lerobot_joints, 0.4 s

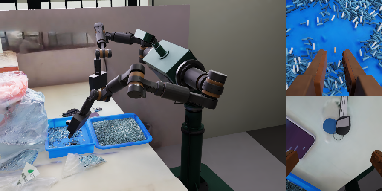R joints 46 44 150 124 78 -66 -48, 493 -360 104, 1 0 -100, -78 -62 0, 72. L joints -59 100 45 -72 -101 31 -46, 744 -1 41, 42 -28 -87, -60 -80 -4, 14. Base. Head 0 62. Camera 983 1604 840, -35 -87 -34, -93 38 0
{"right_j1.pos": 45.8, "right_j2.pos": 44.2, "right_j3.pos": 149.5, "right_j4.pos": 124.2, "right_j5.pos": 77.5, "right_j6.pos": -66.0, "right_j7.pos": -48.5, "right_grip.pos": 100, "left_j1.pos": -58.8, "left_j2.pos": 100.4, "left_j3.pos": 44.7, "left_j4.pos": -72.4, "left_j5.pos": -101.1, "left_j6.pos": 30.7, "left_j7.pos": -45.6, "left_grip.pos": 20, "forward.pos": 0.0, "left.pos": 0.0, "turn_left.pos": 0.0, "pan.pos": 0.0, "tilt.pos": 61.9}

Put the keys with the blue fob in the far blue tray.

{"right_j1.pos": 45.8, "right_j2.pos": 44.2, "right_j3.pos": 149.6, "right_j4.pos": 124.2, "right_j5.pos": 77.5, "right_j6.pos": -66.0, "right_j7.pos": -48.5, "right_grip.pos": 100, "left_j1.pos": -66.1, "left_j2.pos": 95.0, "left_j3.pos": 42.0, "left_j4.pos": -82.3, "left_j5.pos": -101.7, "left_j6.pos": 32.6, "left_j7.pos": -46.6, "left_grip.pos": 20, "forward.pos": 0.0, "left.pos": 0.0, "turn_left.pos": -0.1, "pan.pos": 0.0, "tilt.pos": 61.9}
